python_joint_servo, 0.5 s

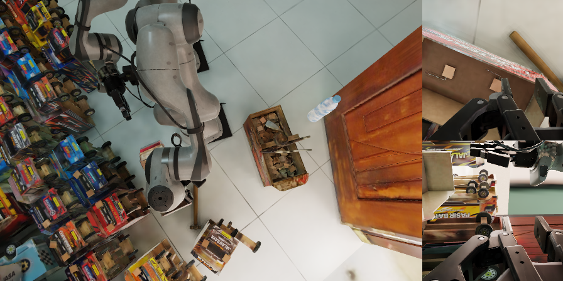R joints 27 -21 -10 -169 97 95 -58, 233 144 318, -14 99 5, 1 -5 100, 29. L joints 80 -42 -13 -158 -6 110 46, 110 470 258, -8 -9 -99, -48 87 -4, 30. Camera 13 528 1229, -7 -20 -98, -95 30 1
right.servo_j([0.467, -0.372, -0.170, -2.952, 1.696, 1.664, -1.008])
right.gripper.move(0.029)
left.servo_j([1.399, -0.727, -0.220, -2.750, -0.110, 1.912, 0.800])
left.gripper.move(0.030)

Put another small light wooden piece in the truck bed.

left.servo_j([1.876, -0.635, 0.147, -2.649, 0.184, 1.886, 0.735])
